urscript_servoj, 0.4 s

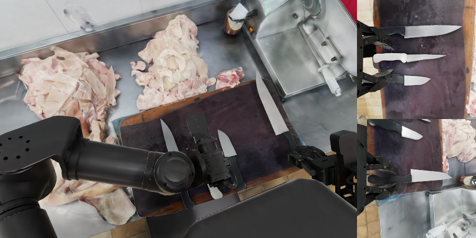R joints 84 -30 -42 -156 -63 37 -20, 177 -353 87, 56 -3 -83, -5 -100 0, 27. L joints -83 21 -111 -133 159 -25 73, 209 -63 94, 1 -13 -99, -3 -99 13, 56. Camera 169 56 807, 31 -10 -95, -31 -95 0
servoj([1.4655, -0.5291, -0.7306, -2.7309, -1.0953, 0.6482, -0.3458]) # right
rq_move(181) # right
servoj([-1.4557, 0.3604, -1.9296, -2.3277, 2.7711, -0.4406, 1.2668]) # left
rq_move(104) # left

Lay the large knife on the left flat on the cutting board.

rq_move(255) # right
servoj([-1.4353, 0.6530, -1.9348, -2.4194, 2.6838, -0.2546, 0.9613]) # left
rq_move(103) # left
